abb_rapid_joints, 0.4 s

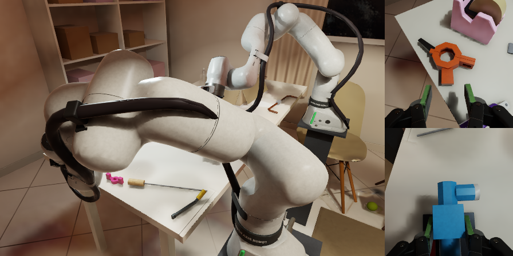R joints 6 48 52 -111 -25 160 -39, 364 130 106, -11 51 -85, 97 24 2, 42. L joints -128 -58 132 -109 -7 180 70, 741 529 51, 59 -39 -71, -52 -85 3, 48. Camera -104 936 642, 49 -73 -48, -83 -55 -1
T_ROB_R: MoveAbsJ [5.8,48.0,51.5,-110.5,-24.9,160.5,-39.1], vmax, fine, tool0;
T_ROB_R: g_MoveTo 41.5;
T_ROB_L: MoveAbsJ [-128.0,-58.1,131.7,-109.0,-6.9,180.2,70.1], vmax, fine, tool0;
T_ROB_L: g_MoveTo 48.2;

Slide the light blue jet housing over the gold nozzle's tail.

T_ROB_R: MoveAbsJ [3.4,46.7,51.6,-112.5,-25.1,159.1,-40.0], vmax, fine, tool0;
T_ROB_R: g_MoveTo 0.8;
T_ROB_L: g_MoveTo 48.6;
